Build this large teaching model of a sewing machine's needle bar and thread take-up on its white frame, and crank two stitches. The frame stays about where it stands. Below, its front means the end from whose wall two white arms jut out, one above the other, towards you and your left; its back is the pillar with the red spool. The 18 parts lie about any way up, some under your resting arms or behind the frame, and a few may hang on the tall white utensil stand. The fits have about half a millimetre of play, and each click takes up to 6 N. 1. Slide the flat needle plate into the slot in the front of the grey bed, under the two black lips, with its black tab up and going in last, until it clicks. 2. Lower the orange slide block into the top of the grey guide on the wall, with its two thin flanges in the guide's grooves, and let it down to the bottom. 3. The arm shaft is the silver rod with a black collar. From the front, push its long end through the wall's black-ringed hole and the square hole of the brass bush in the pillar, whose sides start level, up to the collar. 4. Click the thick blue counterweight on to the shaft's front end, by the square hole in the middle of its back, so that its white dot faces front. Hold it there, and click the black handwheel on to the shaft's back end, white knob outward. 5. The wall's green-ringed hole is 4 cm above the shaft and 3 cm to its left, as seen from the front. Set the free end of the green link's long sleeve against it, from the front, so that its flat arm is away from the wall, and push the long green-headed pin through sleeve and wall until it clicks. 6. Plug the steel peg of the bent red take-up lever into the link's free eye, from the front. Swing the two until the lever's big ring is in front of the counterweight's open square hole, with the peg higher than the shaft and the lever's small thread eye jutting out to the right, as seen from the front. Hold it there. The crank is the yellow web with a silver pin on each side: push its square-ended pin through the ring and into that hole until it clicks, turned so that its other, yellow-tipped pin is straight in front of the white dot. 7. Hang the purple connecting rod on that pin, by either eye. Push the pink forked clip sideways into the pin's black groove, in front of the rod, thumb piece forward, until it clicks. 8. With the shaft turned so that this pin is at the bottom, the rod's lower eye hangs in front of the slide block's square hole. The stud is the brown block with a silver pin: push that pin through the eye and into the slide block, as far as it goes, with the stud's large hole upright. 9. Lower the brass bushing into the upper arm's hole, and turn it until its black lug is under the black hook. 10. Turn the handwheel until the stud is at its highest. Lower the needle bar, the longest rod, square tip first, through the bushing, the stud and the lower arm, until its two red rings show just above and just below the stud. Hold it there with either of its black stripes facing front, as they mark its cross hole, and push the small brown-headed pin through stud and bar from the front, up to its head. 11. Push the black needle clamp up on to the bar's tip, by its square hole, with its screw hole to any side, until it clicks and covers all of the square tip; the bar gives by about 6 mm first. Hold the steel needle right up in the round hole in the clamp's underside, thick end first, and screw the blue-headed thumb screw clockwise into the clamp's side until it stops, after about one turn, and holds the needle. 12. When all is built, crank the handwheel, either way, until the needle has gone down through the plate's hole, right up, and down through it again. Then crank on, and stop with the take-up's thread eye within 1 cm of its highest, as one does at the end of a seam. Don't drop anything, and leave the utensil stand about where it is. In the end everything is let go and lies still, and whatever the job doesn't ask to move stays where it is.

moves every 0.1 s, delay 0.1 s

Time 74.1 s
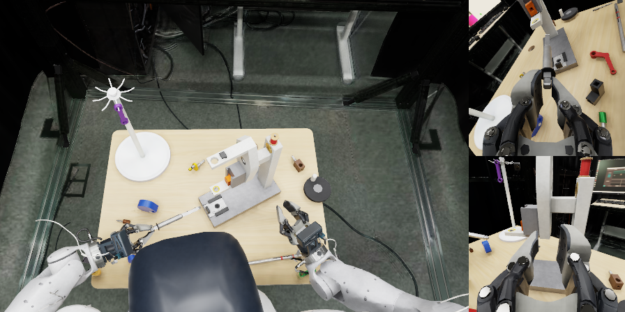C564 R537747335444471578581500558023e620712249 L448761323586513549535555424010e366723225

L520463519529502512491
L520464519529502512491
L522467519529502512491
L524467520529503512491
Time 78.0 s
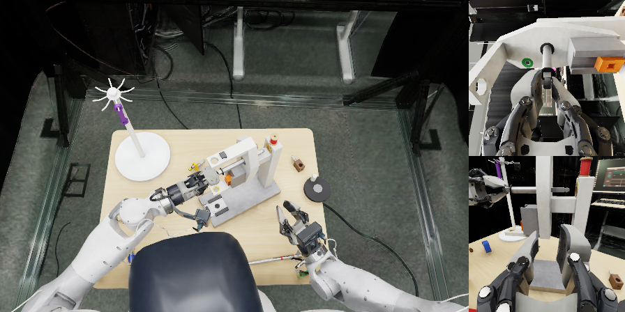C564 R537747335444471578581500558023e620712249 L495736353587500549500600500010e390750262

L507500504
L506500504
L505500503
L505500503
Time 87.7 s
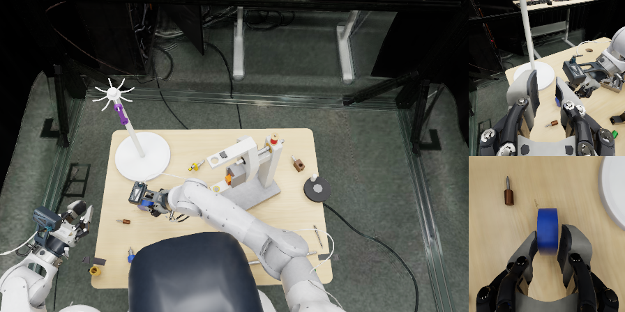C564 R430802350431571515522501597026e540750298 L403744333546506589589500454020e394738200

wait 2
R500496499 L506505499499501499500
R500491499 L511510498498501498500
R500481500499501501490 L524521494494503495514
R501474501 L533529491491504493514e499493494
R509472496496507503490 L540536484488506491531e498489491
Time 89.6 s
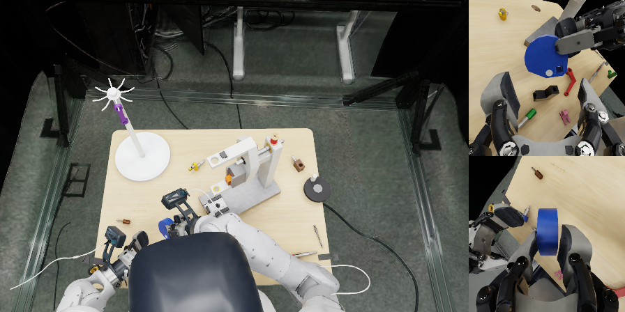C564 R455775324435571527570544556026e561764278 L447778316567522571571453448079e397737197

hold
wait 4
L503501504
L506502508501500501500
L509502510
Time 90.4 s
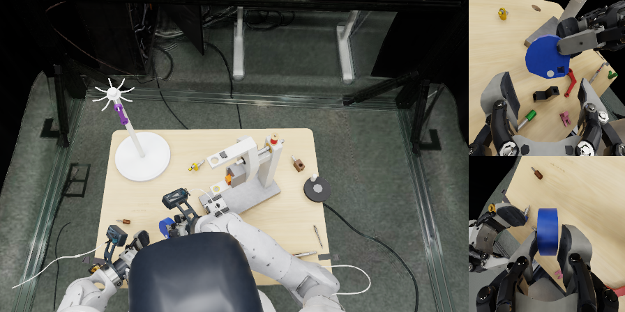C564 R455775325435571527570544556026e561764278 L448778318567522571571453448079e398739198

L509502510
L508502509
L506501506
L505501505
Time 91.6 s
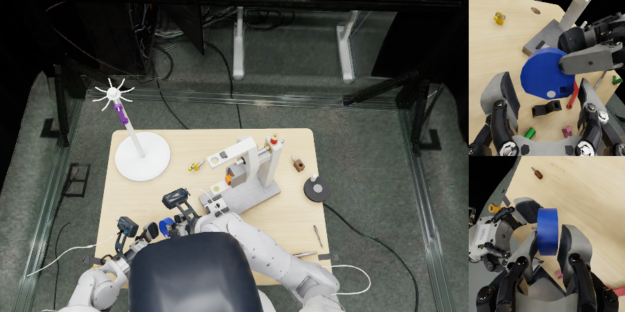C564 R455775324435571527570544556026e561764278 L453780324567522571571453448079e400745203

L500500500501501500460
L500500500500500500460
L499500500500500501460
L499500500500500501460
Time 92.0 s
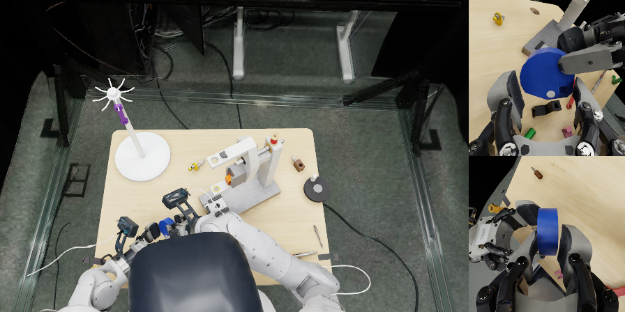C564 R455775325435571527570544556026e561764278 L454780324567522571571453447066e400745204

L500500500500500500460
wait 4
R500500500500500500514
R500500500500500500510
R500500500500500500508
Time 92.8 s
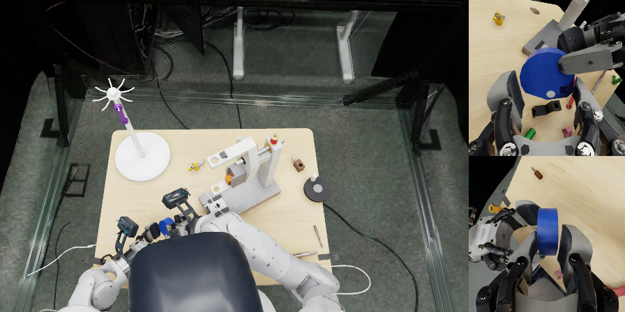C564 R456775325435571527570544556034e562764278 L454780324567522571571453447066e400745204

hold
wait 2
R506493498
R513486495
R516481495
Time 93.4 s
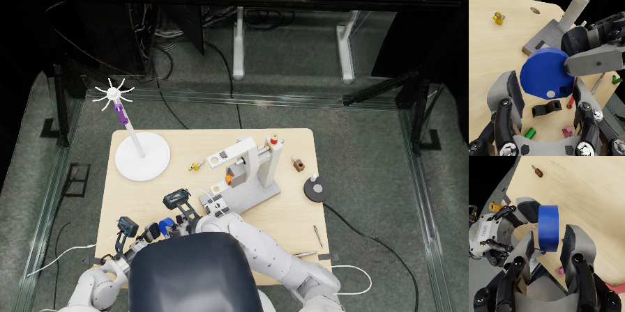C564 R458773323435571526570544556034e563764279 L454780324567522571571453447066e400745204

R516481496
R510488499e512493507
R504495501e508494506
R501499502
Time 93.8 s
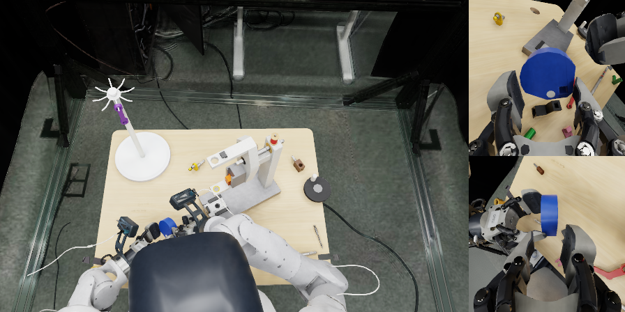C564 R462768322434571526570544556034e567762280 L454780324567522571571453447066e400745204

hold
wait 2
R506498503502501502500
R512496505504501503500
R524493509508502507500
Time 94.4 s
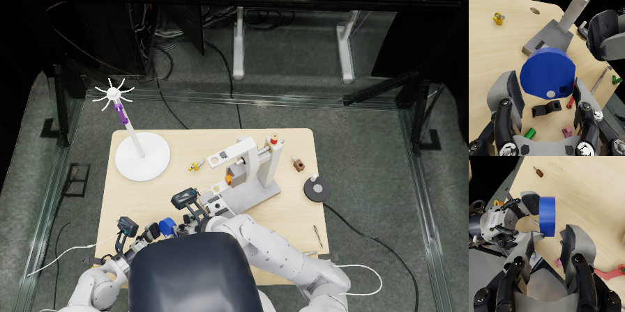C564 R463767323434569528570544557034e570762278 L454780324567522571571453447066e400745204

R533489513512503511500
R544488516514505514500
R548487518516505517500
R552489518517507516500
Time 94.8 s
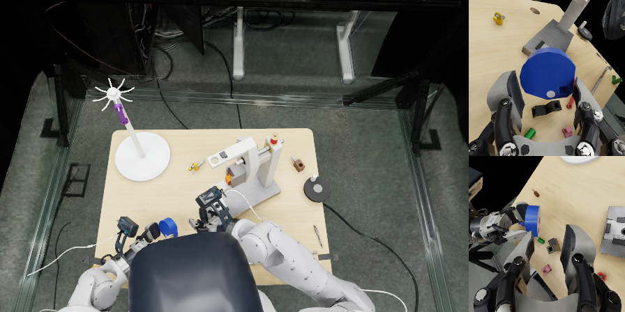C564 R479760329422544545563544564034e587760259 L454780324567522571571453447066e400745204

R553491517517509515500
R553491514518510514500
R553493512518511512500
R554496509519512508500
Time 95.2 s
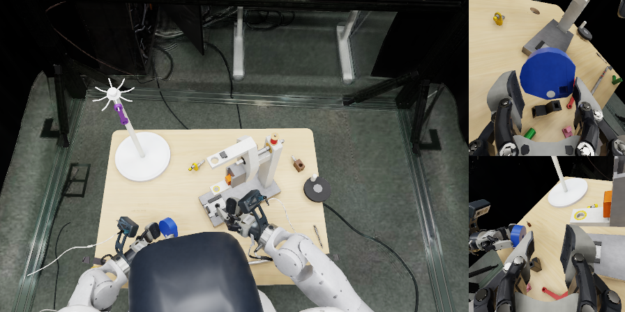C564 R497753335423515562562540568034e599753239 L454780324567522571571453447066e400745204

R555496506520513506500
R554497501521514502500e498487459
R554498498521514499500e492492461
R549498496519513497500
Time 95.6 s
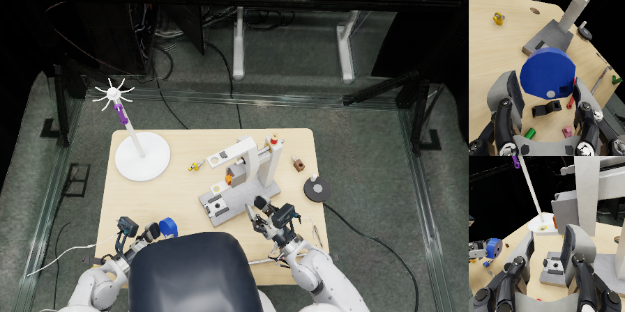C564 R521748337437484576573519565034e602745223 L454780324567522571571453447066e400745204

R544500495516511495500
R536499496513507495500
R532499498510505496500
R519500500505503498500
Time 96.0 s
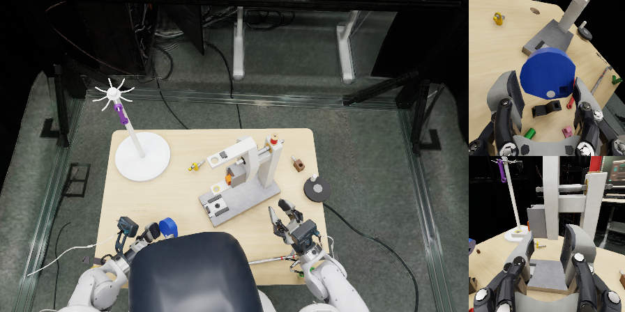C564 R536746335444471578581501559034e601742215 L454780324567522571571453447066e400745204

R507502500
hold
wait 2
L504496503502501500490
L507492506503501500490
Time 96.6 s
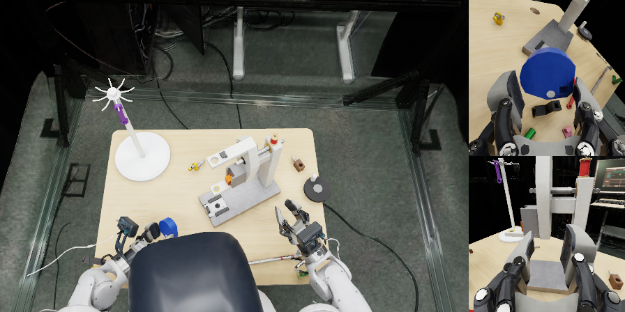C564 R537747335445471578582500558034e601742215 L454780324567521571571454447066e400745204

L516482513507502500490
L522474519510504500490
L527465524514506500490
L529462525516507500490
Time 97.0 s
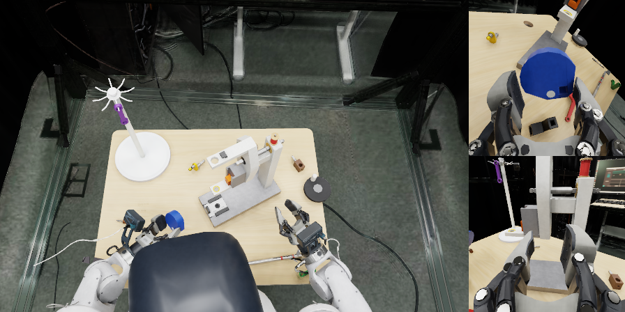C564 R537747335445471578582500558034e601742214 L460772329570514570568460439066e401749209

L530460526517507500490
L530461527518507500490
L531461527518507500490
L532463527518507500490
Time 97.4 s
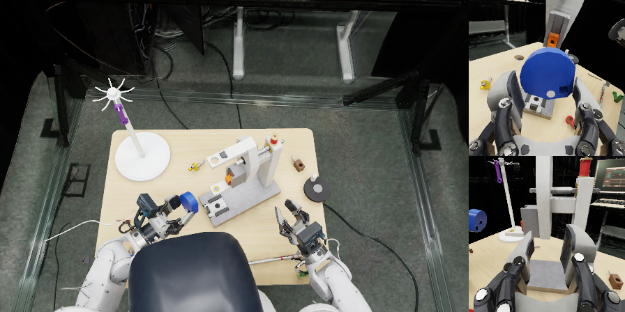C564 R537747335445471578582500558034e601742214 L474755341578496563561480423066e405757225

L534464527518508500490
L534466528518508500490
L532473525515506500490
L527481521511505499490
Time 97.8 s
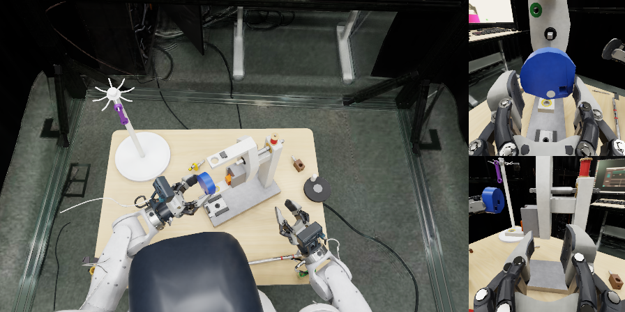C564 R537747335445471578582500558034e601742214 L487742351583482552553500415066e409761242

L521488514508504500490e502499530
L517493512506502500490e499498525
L516496510504502500490
L514498509503502500490
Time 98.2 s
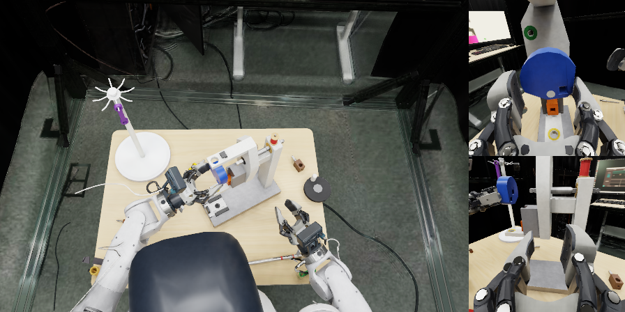C564 R537747335445471578582500558034e601742214 L494738355585477547550507413066e411762252

L511497508503501500490
L507498505
L506499504
L506500504501500500490e498498508
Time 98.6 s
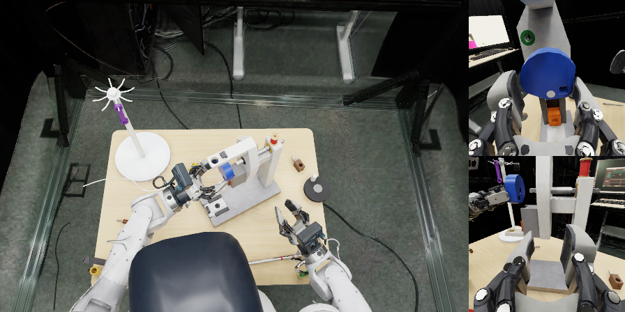C564 R537747335445471578582500558034e601742214 L498737357586475545548510413066e413761257

L506500504e497498509
L506500503
L505500503
L505500504500501500490
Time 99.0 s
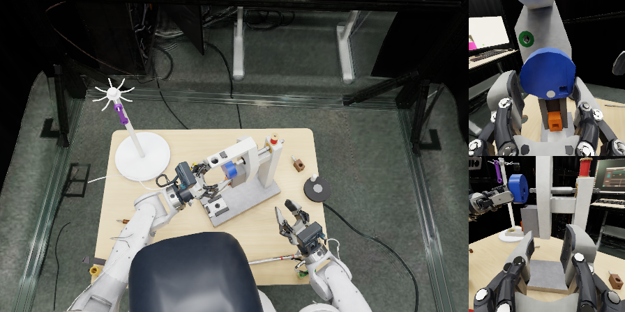C564 R537747335445471578582500558034e601742214 L500737358586475545548511413066e413761259

L504500504
L503499502
hold
hold
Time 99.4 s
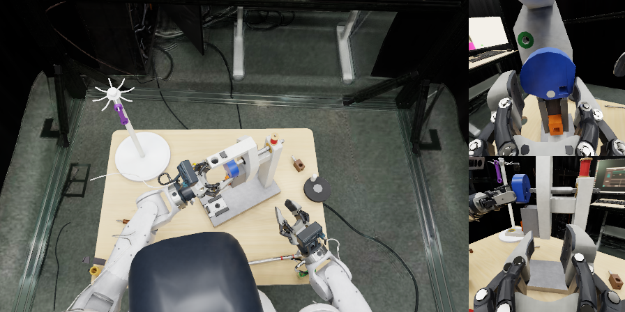C564 R537747335445471578582500558034e601742214 L501737359586475544547511413066e413761260

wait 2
L503500502
L504501503501499500490
L505501503
L504500502
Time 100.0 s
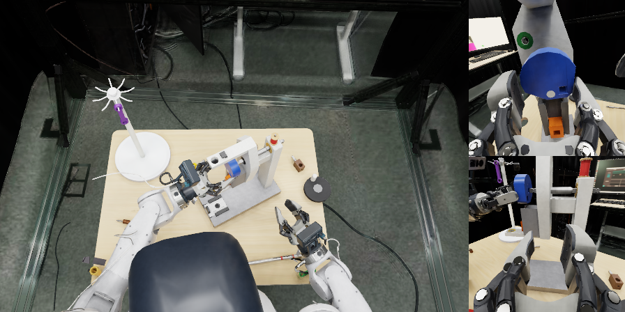C564 R537747335445471578582500558034e601742214 L502738360586475544548511413066e414761261

L504499502
L504500503
L505501503
L503500502
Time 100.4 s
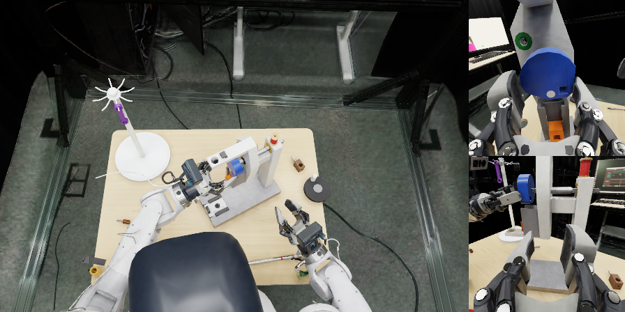C564 R537747335445471578582500558034e601742214 L504737361586475544548511413066e415761262

hold
hold
hold
L503500502
L505500503
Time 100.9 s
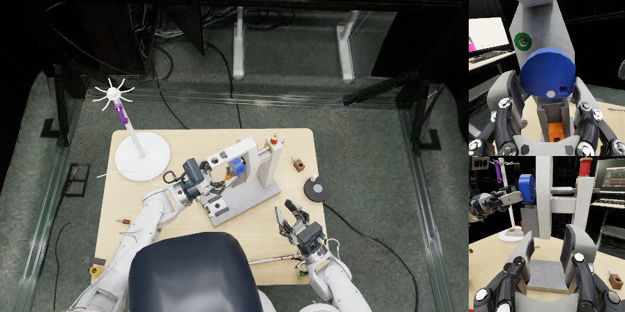C564 R537747335445471578582500558034e601742214 L505737361586475544548511413065e416761262

L506500503
L505500503
L505500503
L505500503
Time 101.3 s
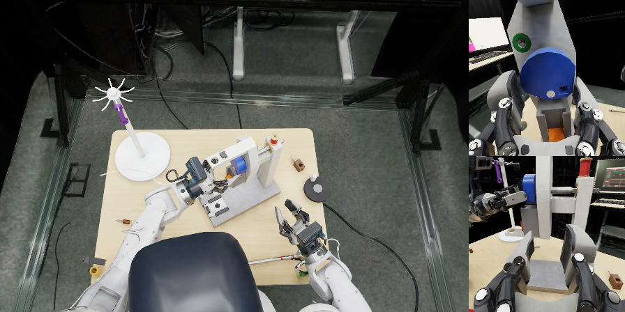C564 R537747335445471578582500558034e601742214 L507737362586475544548511413065e417760264

L504500503
L502500502
L502500501
L502500501
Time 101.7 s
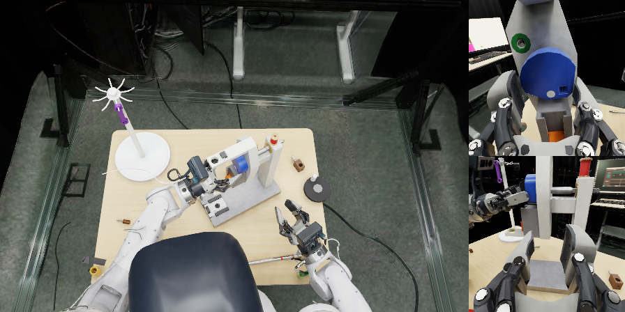C564 R537747335445471578582500558034e601742214 L507737363586474544548511413065e418761264

L502500501
L502500501
L502500501
L502500501
L502500501
L502500501
L502500501
L502500501
L502500501
L502500501
L501500501491500495490
L500501500481500489490
L500501500487499492490
L500501500497499498490
hold
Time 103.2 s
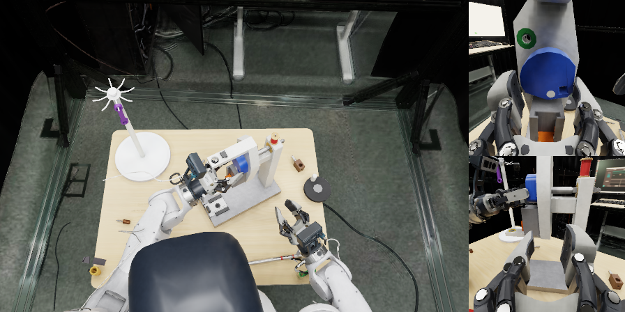C564 R537747335445471578582500558034e601742214 L508737363584474548548493413065e421762261

hold
R505505502496501501500
R510510505492502502500
R520520509484503504500
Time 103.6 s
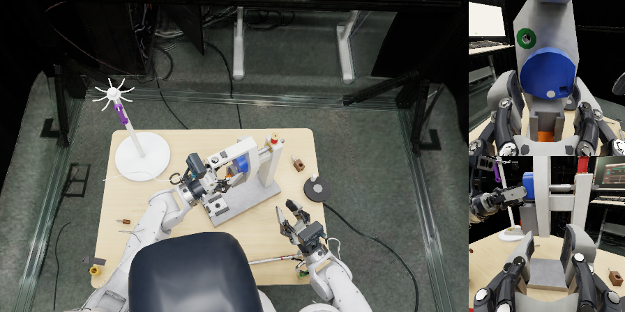C564 R539748336446473580582504557034e601741214 L508737363584474548548493413065e421762261

R529527512478503505500
R535531513474504507505
R539534514472504508505
R540535513472504510506
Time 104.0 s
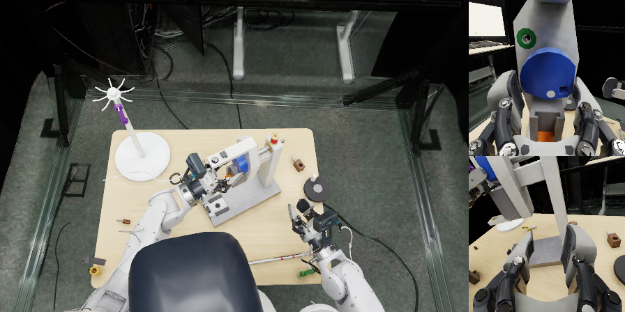C564 R551760341452496588583531547037e603737213 L508737363584474548548493413065e421762261

R541534512473504512500e508494508
R541535511475504514500e507497511
R543535512476504516500
R544536511478504519500
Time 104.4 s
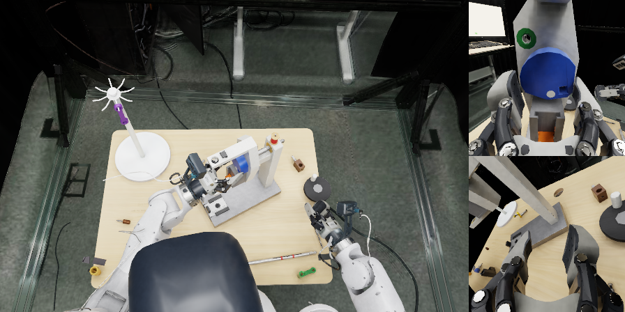C564 R567775345454521586574562524041e607734217 L508737363584474548548493413065e421762261

R545537509480504520500
R544540507483505522500
R544540507486506524500
R542542506491507526500e488532526
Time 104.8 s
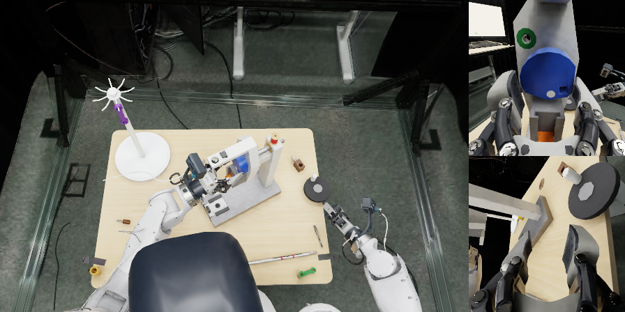C564 R584790348451528582549587500041e610735226 L508737363584474548548493413065e421762261

R540541506496508527500e477545527
R531537511502510527500
R525532516506512525500
R508520523506510517500
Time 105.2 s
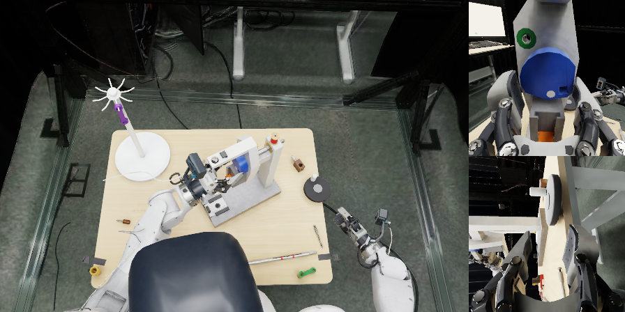C564 R599806350453507588508600496041e601751239 L508737363584474548548493413065e421762261

R497509528504507509500
R495499520503502504500
R498498508
R501499502
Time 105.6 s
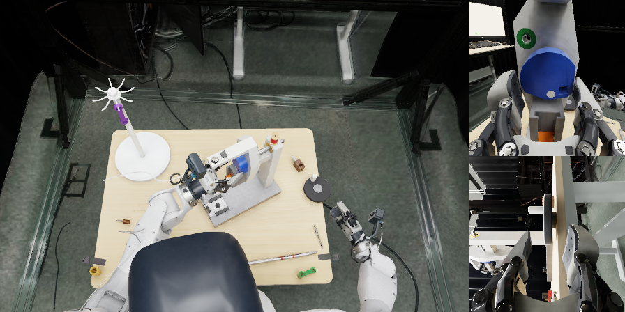C564 R599809357458500591499600499041e594758248 L508737363584474548548493413065e421762261

R500499501
hold
R499498501
R499498501
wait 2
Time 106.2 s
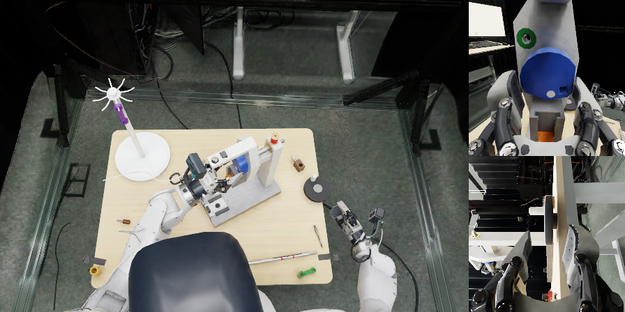C564 R599809357458500591499600500041e593758249 L508737363584474548548493413065e421762261

hold
R498500504
R496500508
R492499515
R491499518
